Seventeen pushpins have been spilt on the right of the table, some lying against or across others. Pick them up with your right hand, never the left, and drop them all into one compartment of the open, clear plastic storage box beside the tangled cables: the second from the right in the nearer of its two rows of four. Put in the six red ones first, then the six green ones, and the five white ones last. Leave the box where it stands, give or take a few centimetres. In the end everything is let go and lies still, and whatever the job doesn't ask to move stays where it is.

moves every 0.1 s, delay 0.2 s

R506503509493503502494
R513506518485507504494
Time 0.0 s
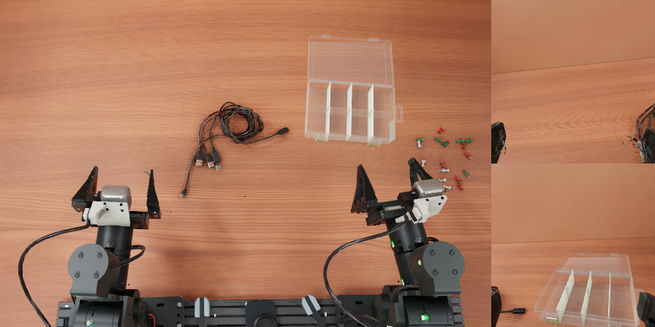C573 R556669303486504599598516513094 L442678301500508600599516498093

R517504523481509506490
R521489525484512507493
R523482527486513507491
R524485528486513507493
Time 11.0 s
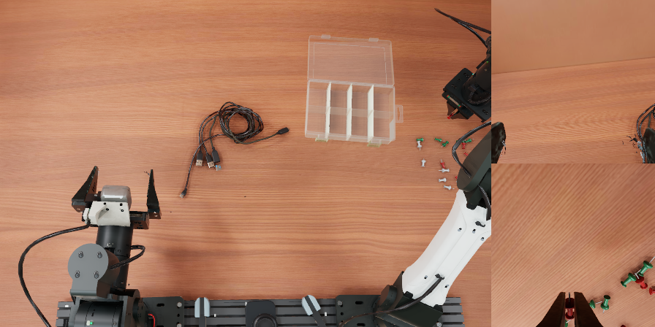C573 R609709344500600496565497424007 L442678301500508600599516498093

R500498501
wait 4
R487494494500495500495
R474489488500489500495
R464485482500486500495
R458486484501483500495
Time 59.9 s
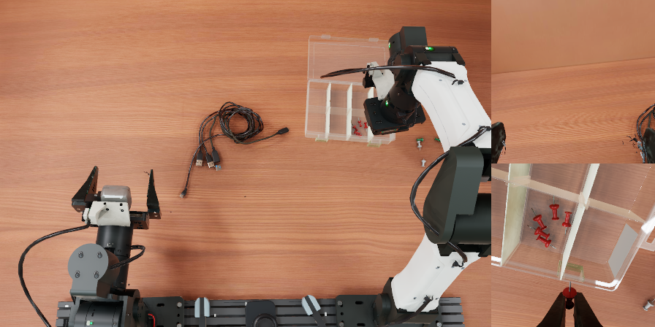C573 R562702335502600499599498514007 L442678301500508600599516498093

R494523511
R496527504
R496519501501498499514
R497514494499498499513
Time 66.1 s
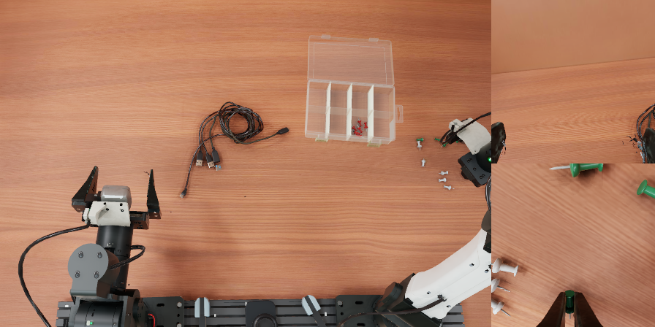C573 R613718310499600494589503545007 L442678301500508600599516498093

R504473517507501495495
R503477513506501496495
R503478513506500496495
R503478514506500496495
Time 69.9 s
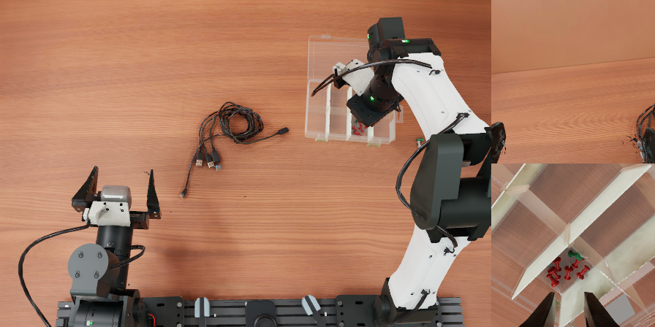C573 R558706340503600504581496558021 L442678301500508600599516498093

R503496499495498500500
R504468508497497500500
R519463512502496500500
R532472514507495500500
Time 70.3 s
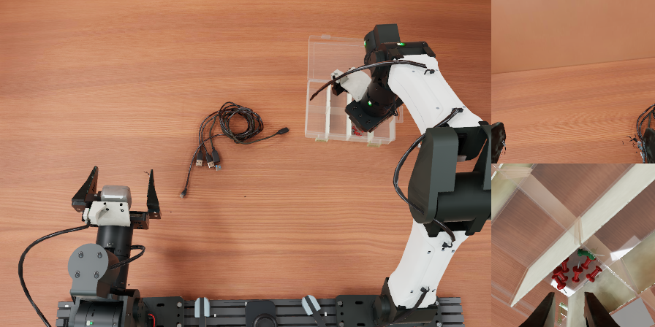C573 R558709337503600495581500558021 L442678301500508600599516498093

R540486500503495500500
R543487496503494500500
R541488493503493500500
R543489491503492500500
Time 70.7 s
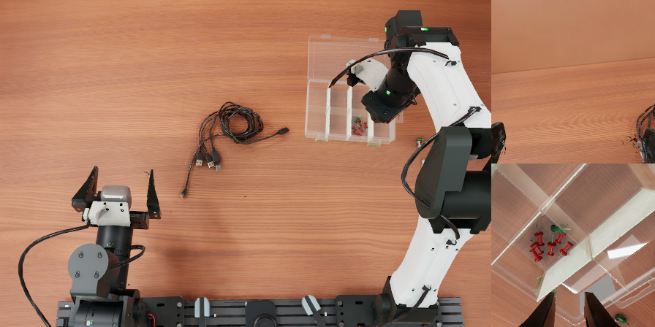C573 R568704340503600497580500561021 L442678301500508600599516498093

R545489490503492500500
R542488491504493500500
R540489492504492499500
R539490493504492499500
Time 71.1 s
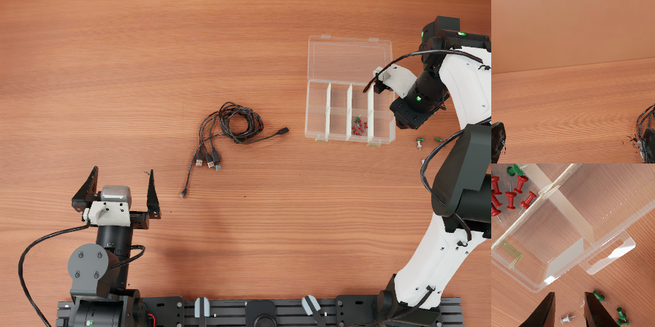C573 R579705336502600494577502563021 L442678301500508600599516498093

R542492493504492499500
R543494493504492499500
R539495493504493499500
R529496495503494499500
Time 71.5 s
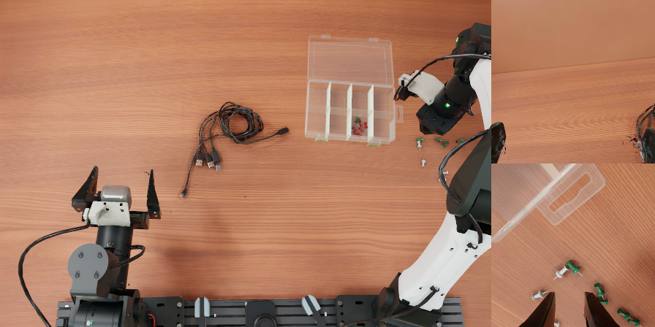C573 R592705333501600495575502567021 L442678301500508600599516498093

R517503498502495499500
R509508501502496499500
R505512500
R504513497
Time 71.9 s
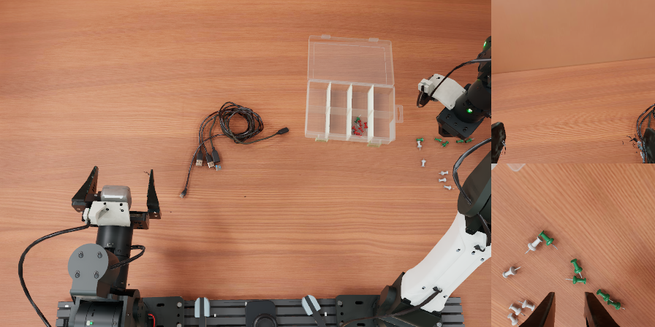C573 R600706332502600499572499570021 L442678301500508600599516498093

R504513497
R504513497
R504512497
R504512497
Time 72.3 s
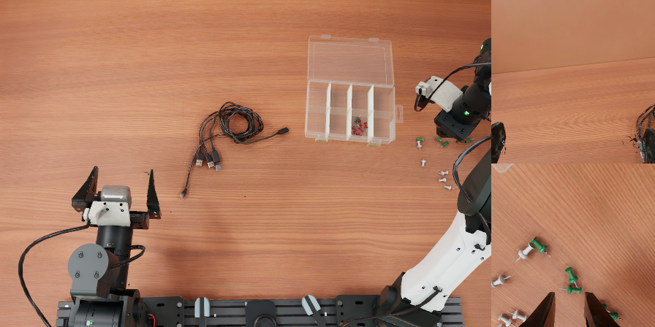C573 R600709333503600500571498570021 L442678301500508600599516498093

R504510497
R504507497
R504505497
R504504497
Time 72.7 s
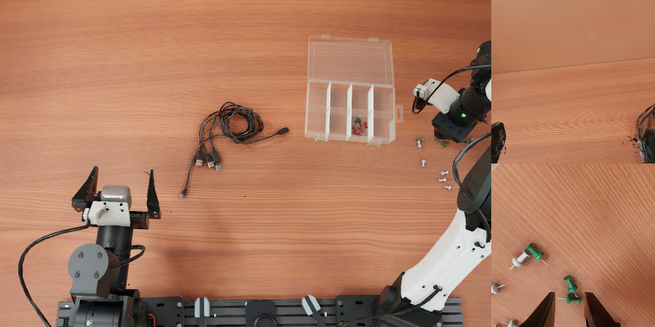C573 R600712333502600500571499571021 L442678301500508600599516498093

R504504497
R504504497
R504503497
R504502497
R503501498
hold
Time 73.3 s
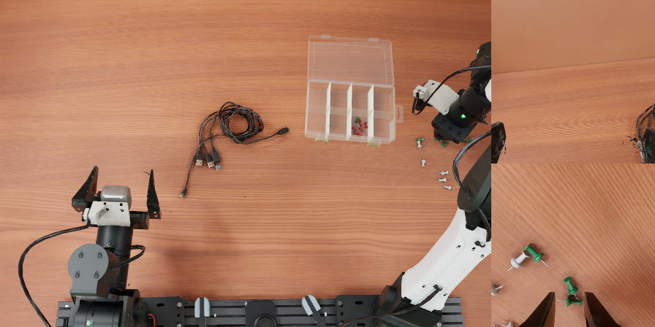C573 R600712333502600499571499571021 L442678301500508600599516498093

hold
hold
R501507499500498500500
R501514499500496500500
R500519498499496501500
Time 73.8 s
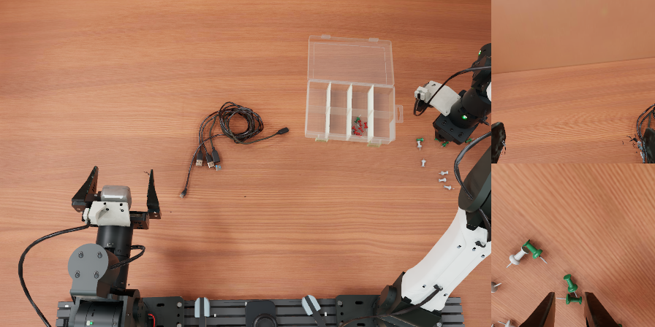C573 R601713333502600500570499571021 L442678301500508600599516498093

R499519498
R499512499499499501480
R499504499499500500480
R498503497499500501493
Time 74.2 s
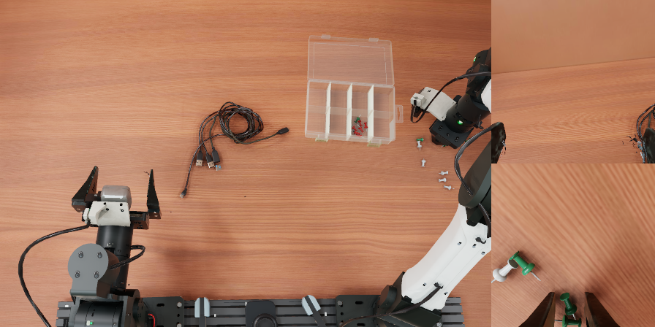C573 R602718333502600499568499573015 L442678301500508600599516498093

R498503497499500501493
R498503497498500501493
R501480506
R505457515
R508459521
R509470524508500497493
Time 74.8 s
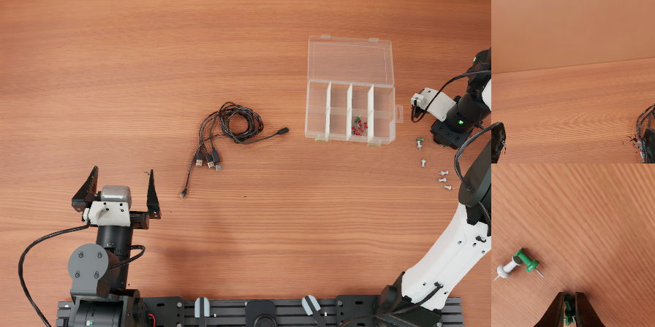C573 R601716331500600492568506573009 L442678301500508600599516498093

R504485512505500498493
R503488508504500499493
R503488508504500499493
R503488508503500499493
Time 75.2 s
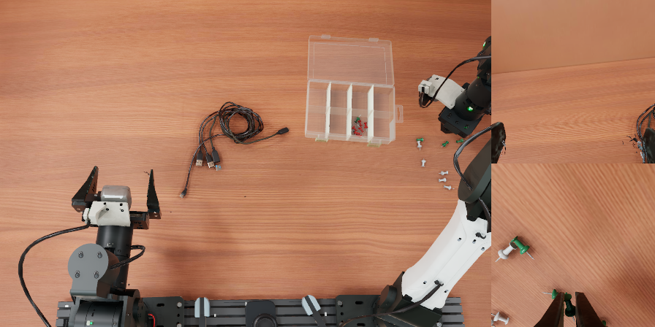C573 R603711335501600496568502573009 L442678301500508600599516498093

R502488508503500499493
R502491506503500499493
R500495502
R500496501
R500496501
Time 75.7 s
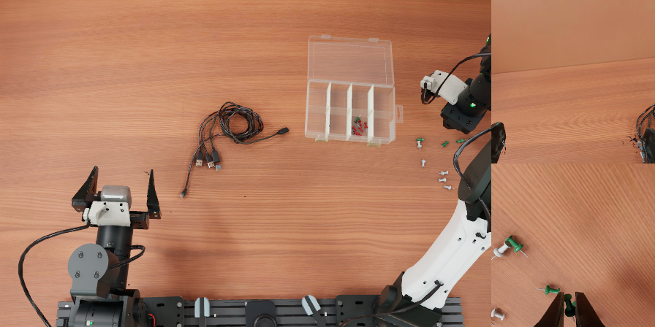C573 R603709337502600498568500573009 L442678301500508600599516498093

R500497501
R500497501
R500497501
R500497501
R500497501
R500497501
R500497501
R500497501
R486492496501506500493
R473488491501512500493
R464487485499517500493
R455493485498519501493
R453501484497521502493
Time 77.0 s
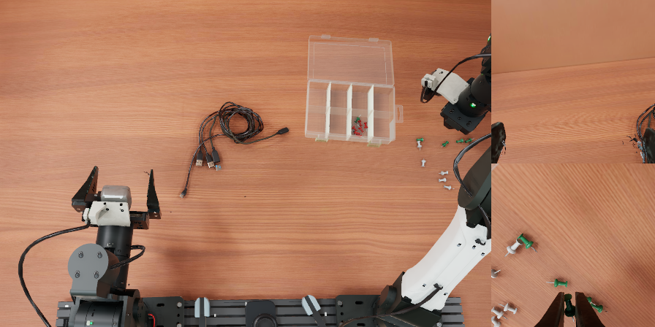C573 R599703335503600501573497568009 L442678301500508600599516498093

R456504482496521502493
R457506485497525501493
R456507487498528501493
R454508490498528501493
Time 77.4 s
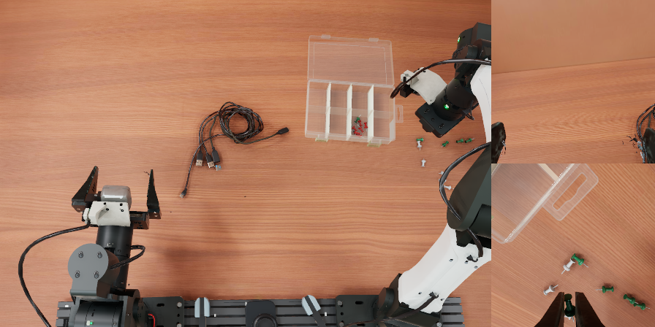C573 R587701332503600500583498556008 L442678301500508600599516498093

R453509492497527501493
R455509494497525501493
R458510502497525501493
R461510511497526500493
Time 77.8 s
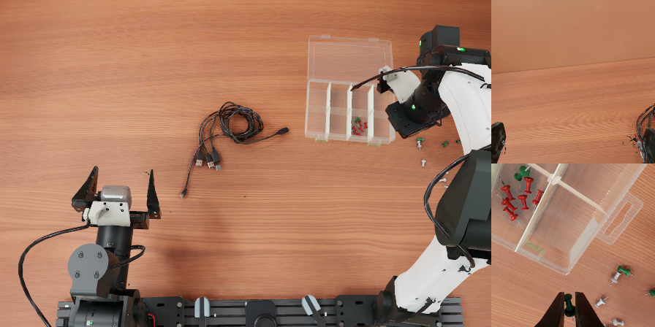C573 R571701331503600500594497534008 L442678301500508600599516498093

R465510516498524500493
R475519520497527500493
R485529517495529500493
R493538509494523500493
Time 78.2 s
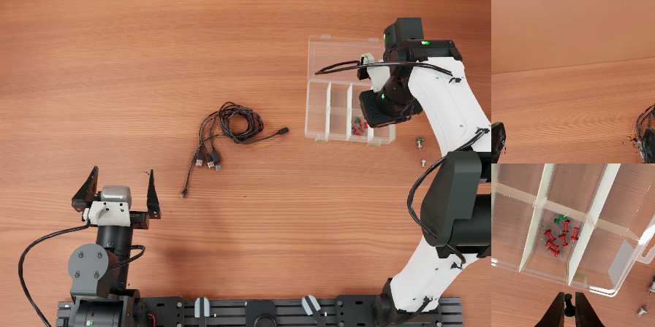C573 R560699337503600503599497513008 L442678301500508600599516498093

R495541502495514500493
R495533499496507500514
R495529491493503500511
R496527488492502499507
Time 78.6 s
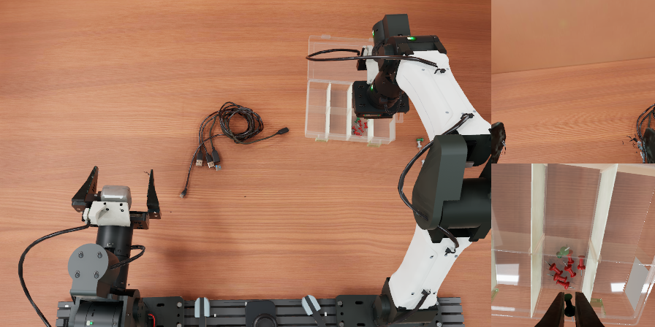C573 R560704342502600504600498495011 L442678301500508600599516498093

R496526489492501499500
R496526489492501499500
R496525489492500499500
R499500496493509499500
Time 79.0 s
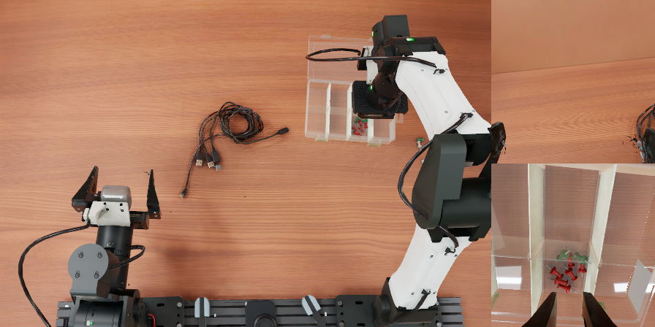C573 R559706342502600502600498493018 L442678301500508600599516498093

R503469507497517499500
R517463511502522499500
R531471512507523499500
R539485498503521500500
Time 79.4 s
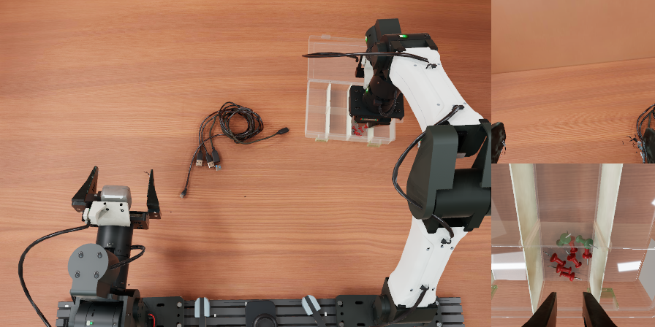C573 R559706339502600493599497486018 L442678301500508600599516498093

R546486493503521500500
R545487489503520500500
R541486488503518499500
R540486490504521499500
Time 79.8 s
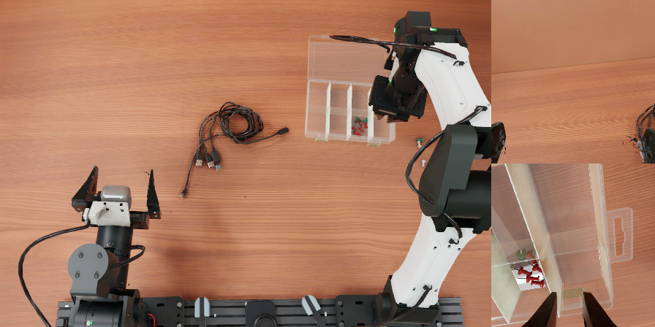C573 R572705339501600492592496462018 L442678301500508600599516498093

R540487491504524499500
R543489490504524499500
R545490490504523498500
R542490490504520498500
